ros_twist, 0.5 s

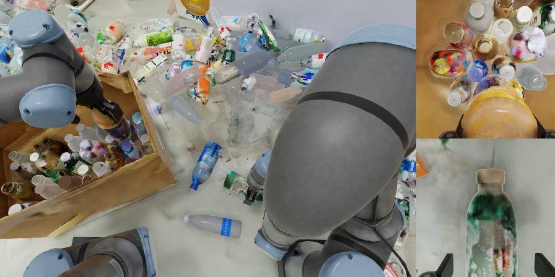R 256 -176 68, -1 0 -100, -91 42 1, 87. L 406 280 352, 0 0 -100, 44 90 0, 67. Camera 87 -17 961, 38 1 -93, 1 -100 0

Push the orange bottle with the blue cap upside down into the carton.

right_twist: {linear: {x: 0.000, y: 0.000, z: -0.032}, angular: {x: 0.00, y: 0.00, z: 0.00}}
right_gripper: {position: 0.088}
left_twist: {linear: {x: 0.000, y: 0.001, z: -0.035}, angular: {x: 0.00, y: 0.00, z: 0.00}}
left_gripper: {position: 0.028}
